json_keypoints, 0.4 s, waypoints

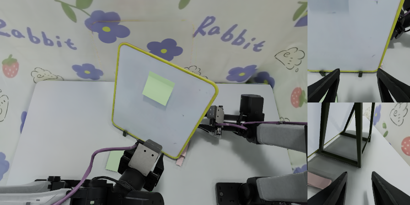R 245 -151 67, 19 93 -32, 98 -17 10, 37. L 115 8 173, 71 -40 -58, -47 -88 3, 58. Camera 48 -5 710, 38 1 -93, 2 -100 -1
{"right": {"points": [221.5, -262.4, 105.2, 216.6, -146.1, 64.2, 272.7, -155.7, 70.1]}, "left": {"points": [29.4, 55.8, 243.2, 96.5, -26.0, 174.6, 132.7, 42.5, 172.1]}}

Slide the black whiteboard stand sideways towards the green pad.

{"right": {"points": [221.4, -262.3, 105.3, 216.8, -146.1, 64.2, 272.1, -155.6, 70.0]}, "left": {"points": [-3.8, 53.1, 215.7, 56.0, -12.6, 127.9, 85.0, 50.2, 127.9]}}
